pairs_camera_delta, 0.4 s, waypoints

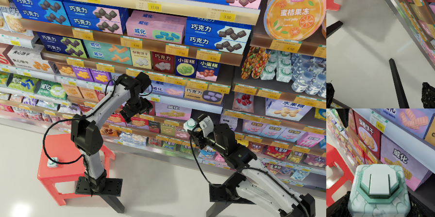R 132 85 1002, -58 -36 73, 77 -54 34, 52. L -113 40 1081, 8 55 83, 81 -52 27, 90. Camera 1315, 0 -54 -84

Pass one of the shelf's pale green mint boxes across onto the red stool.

R: position x=-86 y=+30 z=+45 rotation rx=+3.1 ry=-6.6 rz=-4.4 grip=-41 | L: position x=+69 y=+30 z=+15 rotation rx=-9.3 ry=-2.2 rz=-12.3 grip=-1
